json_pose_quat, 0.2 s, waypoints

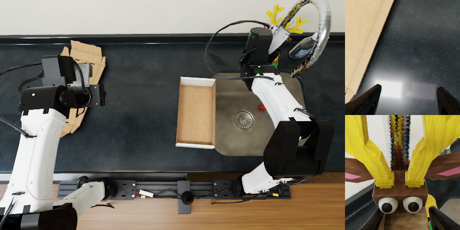R 517 -346 191, 69 -60 -41, -65 -76 1, 42. L 326 272 191, 42 0 -91, 1 -100 0, 60. Camera 90 1 780, 26 1 -96, 0 -100 -1
{"right": {"position": [0.517, -0.346, 0.191], "rotation": [0.194, 0.788, -0.289, 0.508], "gripper": 0.042}, "left": {"position": [0.326, 0.272, 0.191], "rotation": [0.000, 0.977, 0.004, 0.213], "gripper": 0.060}}

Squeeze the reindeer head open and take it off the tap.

{"right": {"position": [0.500, -0.334, 0.206], "rotation": [0.189, 0.779, -0.297, 0.519], "gripper": 0.035}, "left": {"rotation": [0.000, 0.977, 0.003, 0.214]}}
